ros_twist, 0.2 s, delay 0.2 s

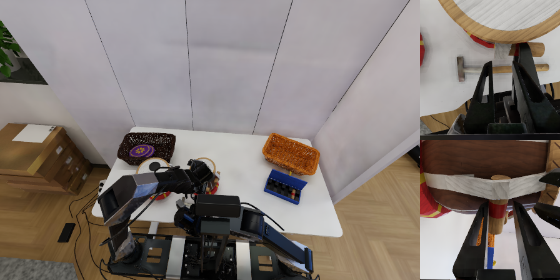R 253 47 125, 99 -8 -12, 12 1 99, 26. L 248 77 165, 44 -11 -89, -19 -98 3, 22. Camera -130 13 928, 65 2 -76, 6 -100 2

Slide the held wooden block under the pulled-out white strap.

right_twist: {linear: {x: -0.021, y: -0.072, z: 0.000}, angular: {x: 0.04, y: 0.12, z: -0.07}}
right_gripper: {position: 0.027}
left_twist: {linear: {x: -0.001, y: -0.002, z: -0.005}, angular: {x: 0.02, y: 0.00, z: 0.00}}
left_gripper: {position: 0.022}
